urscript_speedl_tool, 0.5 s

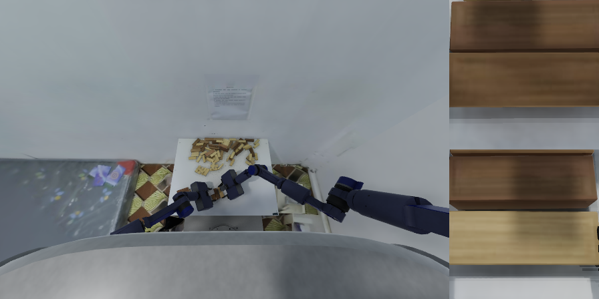R -10 944 188, -54 82 -21, -35 0 93, 65. L -71 945 165, 46 87 18, 37 0 -93, 65. Base. Head 0 63. Camera 964, 1 89 45, 100 -1 0

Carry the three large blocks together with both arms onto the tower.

speedl(in_tool([0.011, -0.004, 0.006, 0.00, 0.01, 0.00]), a=5) # right
rq_move(88) # right
speedl(in_tool([0.011, 0.001, 0.004, 0.00, 0.00, -0.01]), a=5) # left
rq_move(87) # left
set_base([0.000, 0.000, 0.000])
set_head([0.00, 0.00])
